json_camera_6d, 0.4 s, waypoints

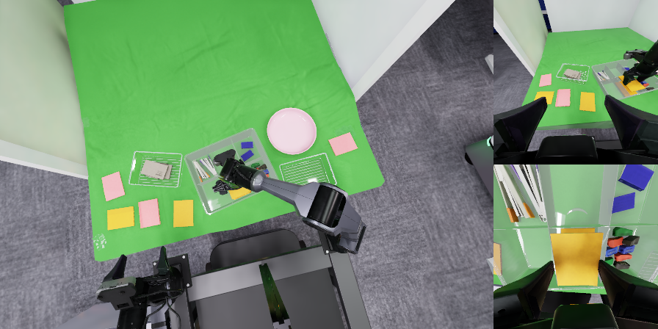R -39 69 816, 0 22 98, 92 -39 9, 75. L -284 245 592, -18 -70 69, 98 -18 8, 100. Camera 884, 0 -22 -97
{"right": {"position": [-0.039, 0.069, 0.816], "rotation": [-0.402, -0.893, 0.201, 0.915, -0.392, 0.091], "gripper": 0.075}, "left": {"position": [-0.284, 0.245, 0.592], "rotation": [-0.069, -0.689, -0.721, 0.981, -0.179, 0.077], "gripper": 0.100}}

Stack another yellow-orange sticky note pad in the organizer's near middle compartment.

{"right": {"position": [-0.036, 0.071, 0.825], "rotation": [-0.412, -0.890, 0.197, 0.911, -0.400, 0.098], "gripper": 0.064}, "left": {"position": [-0.284, 0.245, 0.592], "rotation": [-0.069, -0.689, -0.722, 0.981, -0.178, 0.076], "gripper": 0.100}}
